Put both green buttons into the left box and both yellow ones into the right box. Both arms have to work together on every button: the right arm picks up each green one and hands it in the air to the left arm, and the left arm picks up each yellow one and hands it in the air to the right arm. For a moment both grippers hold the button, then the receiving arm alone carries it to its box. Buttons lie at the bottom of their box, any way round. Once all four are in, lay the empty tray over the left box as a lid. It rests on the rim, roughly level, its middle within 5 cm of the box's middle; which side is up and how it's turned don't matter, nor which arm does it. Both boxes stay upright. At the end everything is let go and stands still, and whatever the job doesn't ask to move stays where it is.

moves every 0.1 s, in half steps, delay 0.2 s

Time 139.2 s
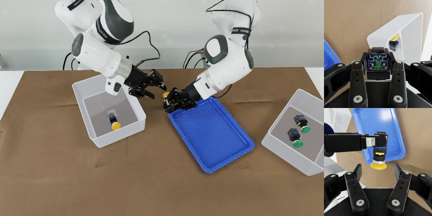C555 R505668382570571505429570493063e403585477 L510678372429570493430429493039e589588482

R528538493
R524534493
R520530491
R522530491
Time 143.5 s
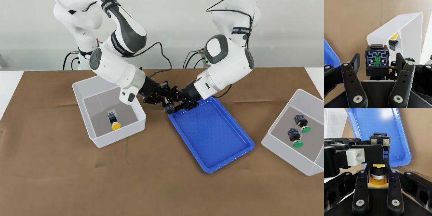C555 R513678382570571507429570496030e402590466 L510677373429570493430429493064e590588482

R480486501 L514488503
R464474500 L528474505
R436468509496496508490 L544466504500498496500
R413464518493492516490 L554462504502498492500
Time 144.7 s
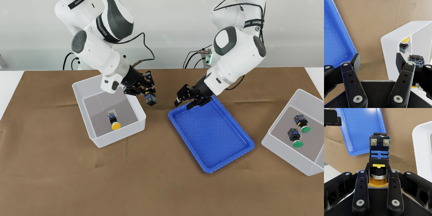C555 R491673389556582511419557484030e406583485 L523674372441581493421441484064e592586486

R404498532487492527490 L496534462505494478500
R402496534487492529490 L494538458505494476500
R396496537485490531490 L498542456505492474500
R386496541484488533490 L502546454507490470500
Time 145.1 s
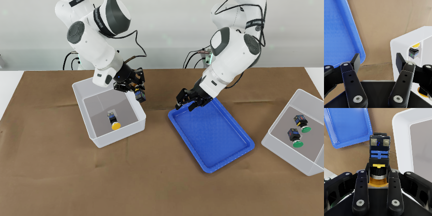C555 R480674393545589511414546478030e410582494 L525677370452587494415452478064e591587484

R404494534487492527490 L498538460505494476500
R402492536485492527490 L498538460507494476500
R398492537485490529490 L502540460507494474500
R388492543484488533490 L504542460509492470500
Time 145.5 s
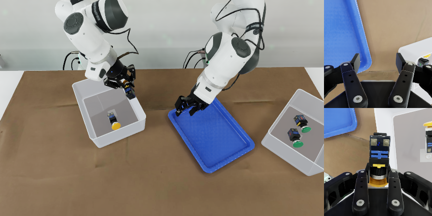C555 R468675397533594509411535472030e413582502 L526682367463593494412463472064e589589479

R408490536487492527490 L502536464507494476500
R408492538485490527490 L498534466507496478500
R404496540485488529490 L500532466507496480500
R394500545485486531490 L503532468507496478500
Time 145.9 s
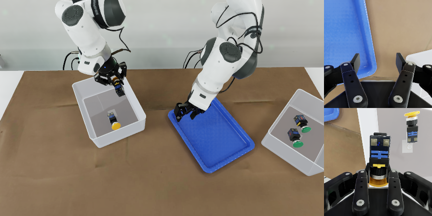C555 R456676401521597507409522466030e416583509 L527686365474596496409474467064e586592475

R396518545485488531490 L503530468507494478500
R404532546485488529490 L501530468505496478500
R416538538485490525490 L499528470505496480500
R437554527485492517490 L499526470505496482500
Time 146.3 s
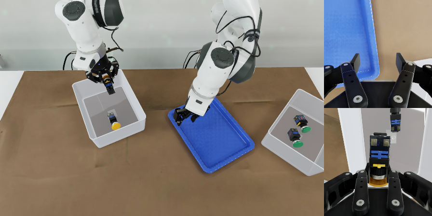C555 R445679405509599505409511460030e419584515 L528689363481598498409481463064e584594472

R453566516487496511490 L501526470505496482500
R466578508488498507490 L503526470505496482500
R476560505490498506490 L501522474503498484500
R486564501492496504490 L501524474503498484500
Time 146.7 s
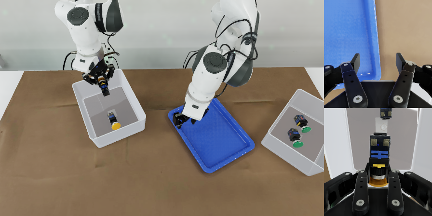C555 R437690409501600503410502457030e421585519 L529691361488599500409489460064e582596468

R494572496494496502490 L501526474503498482500
R498574492494498500490 L503526474503498482500
R498576492 L503528472505496480500
R496568490 L503528470505496480500
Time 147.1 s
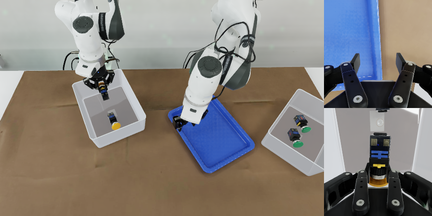C555 R436700411499600500410499456030e420585517 L529693360493600502409494458064e580599466

R495558488 L501528470503496480500
R493538488 L499522472503498484500
R493530488 L499522474503498484500
R493526488 L503520476503498484500
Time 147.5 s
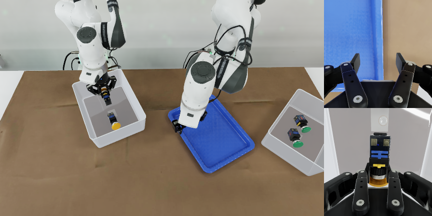C555 R436709411500600501411500455030e419584512 L530695359498600504410500456064e578601463

R493524488496504502490 L503520476501498484500
R493524488 L503520476501500486500
R493524488496504502490 L503520478501500486500
R491518488496504502490 L503518480501500488500
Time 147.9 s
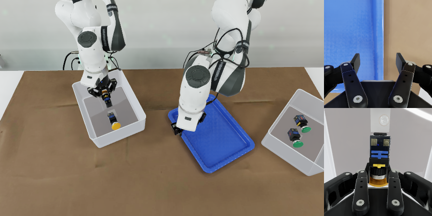C555 R436713411500600501411501454030e417583508 L530697358503600505411505455064e577604461

R490512490496506502490 L503520478503498486500
R490506490496506502490 L505524476503498484500
R490504490496506502490 L503524474503498482500
R490502490496504502528 L501522476501498486500
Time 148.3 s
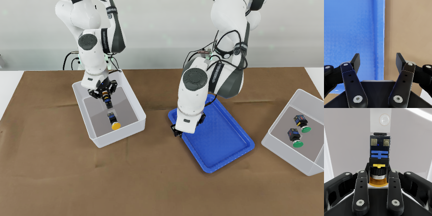C555 R436715411501600501411501454030e417583506 L531698357505600506412507454064e576605460

R491502488496504502528 L499518478501500488500
R492502492496504502528 L501514482498500490500
R494504494498502500519 L503510484498502490500
R498504498500502500506 L503510484498502492500
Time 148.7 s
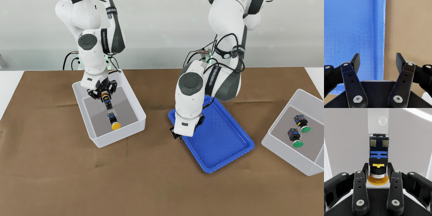C555 R436715410500600500411500455046e417583506 L531699356508599508412511453064e574608458

L501508488500502494500
L498508490
L498506492
L500502496
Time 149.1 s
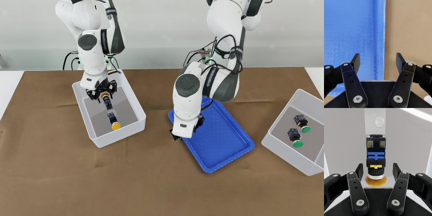C555 R435715409500600499410499456058e416583505 L531700355511599507412513453064e573609457

hold
L502496502
L502496504
L502496504
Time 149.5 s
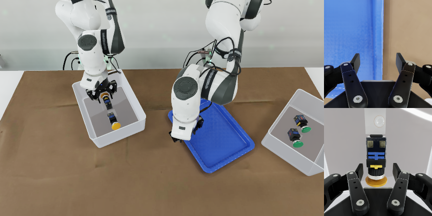C555 R435715409500600500410500456058e416583505 L531701354512599507413514454064e572611455

L502498504
L502498504
L502498504
L502498504
L502498504
L502498504
L502498504
L502498504
L502498504
L502498504
L502500504
L502502504
L502502504
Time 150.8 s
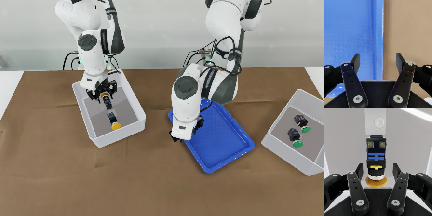C555 R435715409500600499410500456058e416583505 L531700354512599507413514454064e572611456

hold
hold
hold
hold
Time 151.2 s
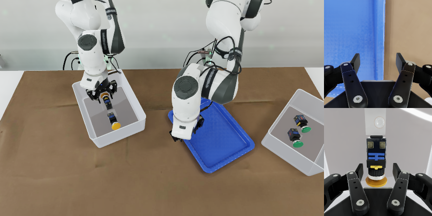C555 R435715409500600499410500456058e416583505 L531700354512599508413514454064e572611456

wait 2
R500486502 L500520498
R500472502 L502540498
R500442502 L504560500498500500493
R498416504 L506572500498500500493
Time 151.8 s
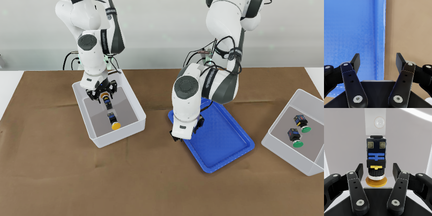C555 R435715409500600500410500457058e416583505 L532702355512599508413514454064e572610456

R500420506 L504560500498500500493
R500408508494496504500 L502546496498498500493
R501402514494494504500 L500536492498498500494
R501410516494494502500 L498526490498498500494
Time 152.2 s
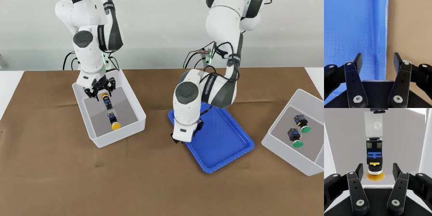C555 R435706407500600502409501458058e417583509 L533710356512599508412514454057e573610456

R501402516494494500500 L498528490498498500492
R501398516494494500500 L498530490498498500493
R503408516496494498500 L496528490498498500493
R505404514496494498500 L497524488
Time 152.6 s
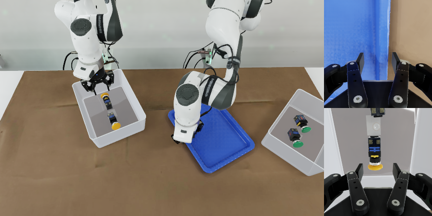C555 R434694408499600501409499459058e418584516 L533712356511599507412514454044e573610456

R507400514496492498500 L497518488
R507418516496492498500 L495514486
R505430516496492500500 L495512486
R505442516496492500500 L495512486
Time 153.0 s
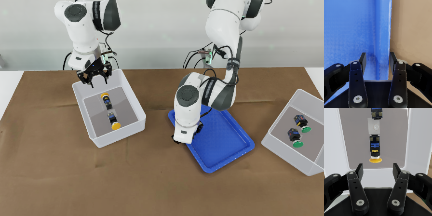C555 R435681407500600501409500460058e419585521 L533714357511599507412513454044e573611456

R505460518496492500500 L495512488
R505472518496492500500 L497508488
R503480518496490500500 L496504490500500498460
R503486518496490500500 L496498490500500498460
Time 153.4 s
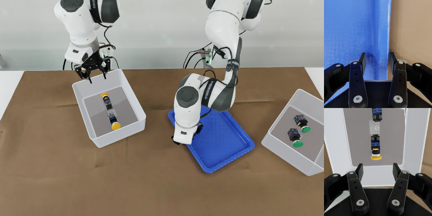C555 R435676407500600501408500460058e419586523 L533716356511599507413513453044e573611455

R503486518496492500500 L498496494500500498460
R503488518496494500500 L500496498500500498471
R501492514 L498500500500500500473
R500500510 L498502500500500500473
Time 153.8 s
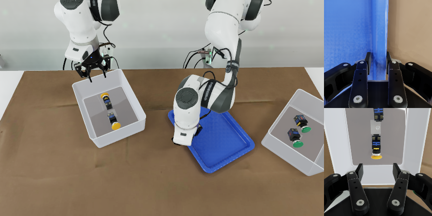C555 R435675408500600500409500458058e419586524 L533715355512599507413513453027e572612454

R500506506 L498502500500500500473
R502508504
R504506500
R506504496
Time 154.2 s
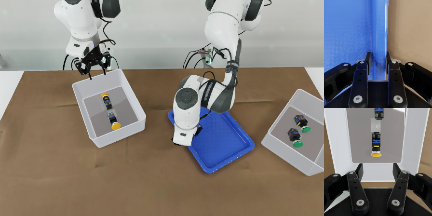C555 R434674410498600499410498456058e419587527 L533715355512599507413514453027e572612454

R508502494
R508500494 L502486502498500504490
R506500494 L504472504496500508490
R504500494 L508442506491500516490
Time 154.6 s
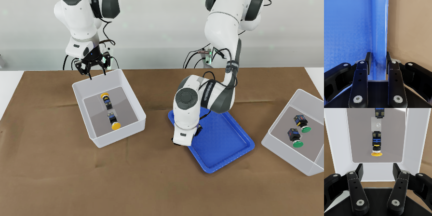C555 R435674410500600499410499456058e419587527 L533715355512599507413514453027e572612455

R502500494 L514414511487500523490
R502502494 L515412517489500526490
R502502496 L527406531489502528490
L532406543489504530475
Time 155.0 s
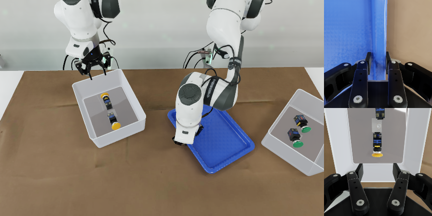C555 R435674410500600499410499457058e419587527 L533708352507600502413507451025e575608457

L536404550489506532475
L530428549493506526476
L536428554491508526490
L538428556491508526490
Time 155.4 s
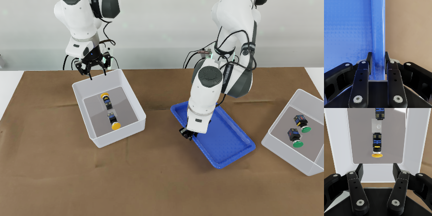C555 R435674410500600499410499457058e419587527 L537695353495600495414493450023e581600464

L543424558489508530490
L536440554491506524490
L543436558489506524490
L547436562487506523490
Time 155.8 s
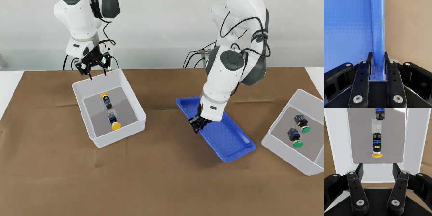C555 R435674410500600499410499457058e419587527 L542685355484598491415481451021e586593473

L553430564487506525490
L559424567485506525490
L563420569485506523490
L547440560489506518490
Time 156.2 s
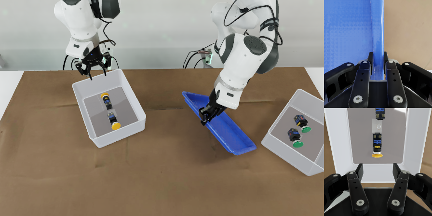C555 R435674410500600499410500456058e419587527 L548676359473595486417470453019e591588482

L540444556491506512490
L532444551494506508490
L518428543498506506490
L506410536498506504490
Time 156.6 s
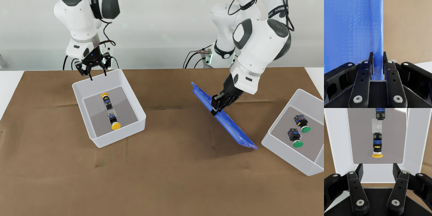C555 R435674410500600499410500456058e419587527 L555667363468593482419463454017e595584491

L501414532500506504490
L495406524
L493402518
L493400514
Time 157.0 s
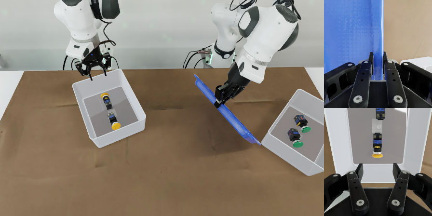C555 R435674410500600499410500456058e419587527 L555657365466592482419462456017e596583494

L497420514
L497428514
L497438514
L497442514
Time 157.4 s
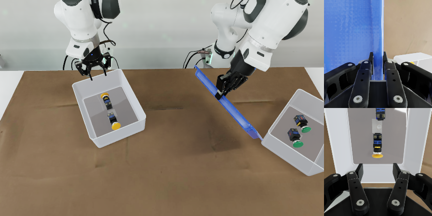C555 R435674409500600499410500456058e419587527 L553645364465592482419461456017e597583494

L497448512
L497456512
L498468510
L498474510
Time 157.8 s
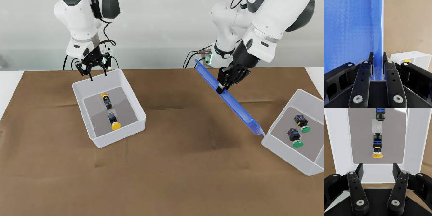C555 R435674409500600499410500456058e419587527 L552638364465592482419461456017e597583494

L498476508
L496476508
L496474508
L496474510
